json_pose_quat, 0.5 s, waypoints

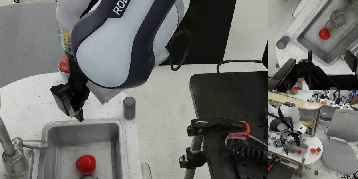R 540 -185 155, 5 -6 -100, 73 69 -1, 62. Camera 481 287 700, -3 -68 -73, -100 4 0
{"arm": {"position": [0.540, -0.185, 0.155], "rotation": [0.034, 0.395, 0.918, -0.018], "gripper": 0.062}}

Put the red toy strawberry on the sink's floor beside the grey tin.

{"arm": {"position": [0.534, -0.186, 0.159], "rotation": [0.037, 0.387, 0.921, -0.027]}}
